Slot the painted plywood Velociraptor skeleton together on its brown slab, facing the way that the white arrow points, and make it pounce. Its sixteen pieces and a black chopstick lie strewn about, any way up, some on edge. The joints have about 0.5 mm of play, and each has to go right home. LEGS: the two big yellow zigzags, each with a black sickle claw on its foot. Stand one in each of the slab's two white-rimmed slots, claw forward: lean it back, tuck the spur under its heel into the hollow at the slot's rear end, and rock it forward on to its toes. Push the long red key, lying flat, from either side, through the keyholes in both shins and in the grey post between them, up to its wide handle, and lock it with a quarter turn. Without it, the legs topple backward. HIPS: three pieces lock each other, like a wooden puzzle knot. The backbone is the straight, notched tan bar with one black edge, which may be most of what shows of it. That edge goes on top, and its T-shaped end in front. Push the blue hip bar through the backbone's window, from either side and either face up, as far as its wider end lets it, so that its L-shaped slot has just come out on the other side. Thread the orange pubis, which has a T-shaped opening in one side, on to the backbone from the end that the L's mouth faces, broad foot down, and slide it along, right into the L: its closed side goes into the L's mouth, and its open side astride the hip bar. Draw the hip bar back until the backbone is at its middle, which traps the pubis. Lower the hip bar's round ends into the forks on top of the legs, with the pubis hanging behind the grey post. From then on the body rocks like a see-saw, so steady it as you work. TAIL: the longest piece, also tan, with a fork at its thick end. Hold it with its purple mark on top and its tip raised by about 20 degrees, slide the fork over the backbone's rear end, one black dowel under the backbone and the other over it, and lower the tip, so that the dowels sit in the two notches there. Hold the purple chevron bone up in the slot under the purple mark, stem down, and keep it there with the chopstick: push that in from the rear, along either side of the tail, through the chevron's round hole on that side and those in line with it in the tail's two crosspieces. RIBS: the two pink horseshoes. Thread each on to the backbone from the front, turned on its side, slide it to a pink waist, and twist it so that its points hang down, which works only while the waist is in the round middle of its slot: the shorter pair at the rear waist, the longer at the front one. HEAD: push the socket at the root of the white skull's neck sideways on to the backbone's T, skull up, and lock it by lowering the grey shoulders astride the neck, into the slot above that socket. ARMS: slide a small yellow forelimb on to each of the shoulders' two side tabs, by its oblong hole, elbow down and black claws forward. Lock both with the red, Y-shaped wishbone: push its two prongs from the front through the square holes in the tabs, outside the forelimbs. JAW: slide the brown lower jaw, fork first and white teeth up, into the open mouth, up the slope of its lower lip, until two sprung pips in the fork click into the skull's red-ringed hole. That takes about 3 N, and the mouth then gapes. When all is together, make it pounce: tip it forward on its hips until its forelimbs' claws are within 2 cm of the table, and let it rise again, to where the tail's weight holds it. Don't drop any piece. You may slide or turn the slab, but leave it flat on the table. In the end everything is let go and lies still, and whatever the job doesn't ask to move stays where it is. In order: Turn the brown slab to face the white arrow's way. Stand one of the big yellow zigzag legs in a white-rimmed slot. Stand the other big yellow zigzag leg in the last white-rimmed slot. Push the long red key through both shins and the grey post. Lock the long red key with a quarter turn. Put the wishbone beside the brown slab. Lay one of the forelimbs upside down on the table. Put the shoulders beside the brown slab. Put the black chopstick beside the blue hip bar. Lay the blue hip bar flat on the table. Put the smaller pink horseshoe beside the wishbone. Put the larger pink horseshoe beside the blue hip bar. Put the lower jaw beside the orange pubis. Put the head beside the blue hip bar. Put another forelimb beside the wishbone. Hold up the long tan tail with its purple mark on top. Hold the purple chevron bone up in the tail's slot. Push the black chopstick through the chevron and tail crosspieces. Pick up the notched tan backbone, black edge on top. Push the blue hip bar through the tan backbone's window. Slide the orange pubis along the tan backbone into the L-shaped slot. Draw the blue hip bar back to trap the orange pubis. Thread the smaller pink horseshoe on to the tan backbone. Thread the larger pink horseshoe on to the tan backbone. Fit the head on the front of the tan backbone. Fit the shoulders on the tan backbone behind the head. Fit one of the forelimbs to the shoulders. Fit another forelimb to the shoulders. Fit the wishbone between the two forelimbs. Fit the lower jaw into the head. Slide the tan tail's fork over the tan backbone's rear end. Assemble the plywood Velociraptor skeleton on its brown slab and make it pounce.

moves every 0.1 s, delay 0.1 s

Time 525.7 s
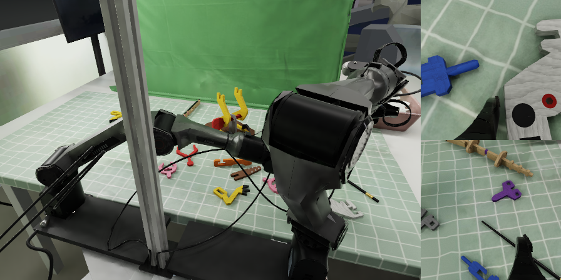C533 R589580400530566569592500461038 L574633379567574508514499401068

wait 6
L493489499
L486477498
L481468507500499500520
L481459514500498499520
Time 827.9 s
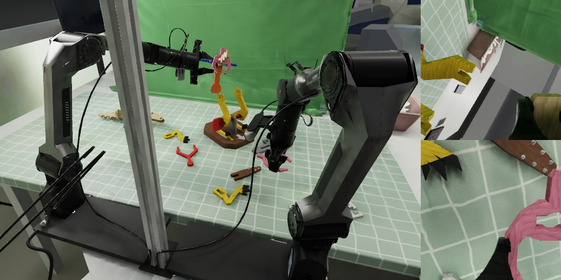C533 R547617405502598519545482588065 L506572480591527530510412547024

R489462525516493497490 L497496502
R488459526517493497490 L498497501
R486456526519493497490 L498499500
R486456525518493498490 L499500500
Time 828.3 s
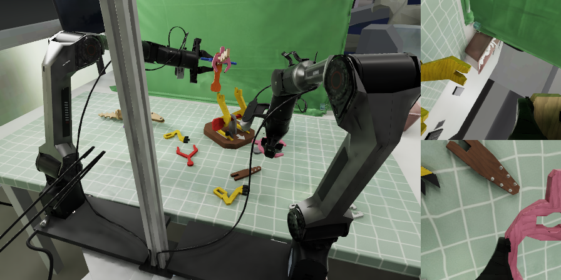C533 R543608412503595532536469588065 L506571481591526532510412546024

R485453524519493498490
R484451522519493499490
R484451520518493499490
R483449519519494500490
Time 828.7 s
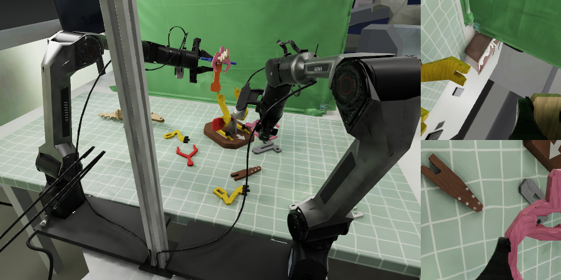C533 R539597419502588548528454584065 L506571481591526532510412546024

R483447517519494500490
R482446515519494501490
R482444513519494501490
R482443511519493502490
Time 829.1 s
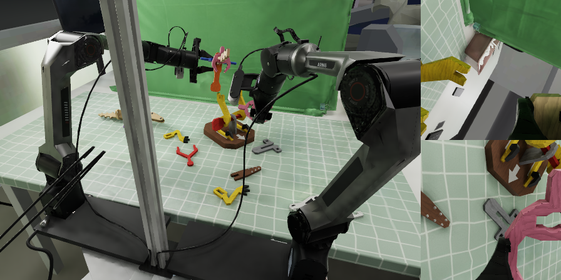C533 R533584424498579561521441578065 L506571481591526532510412546024

R482442509519493502490
R487455506515496502490
R488455504515496501490
R487451503516495502490
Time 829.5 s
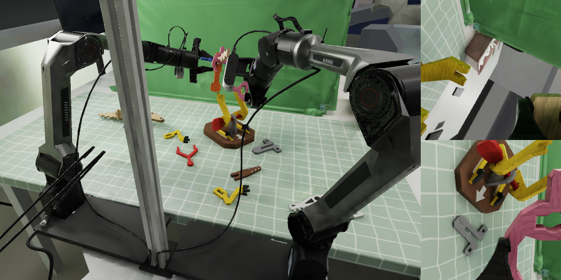C533 R528573427494570572516430570065 L506571481591526532510412546024

R484443503518494503490
R488452502515496503490
R489455502514496502490
R490458503513496502490
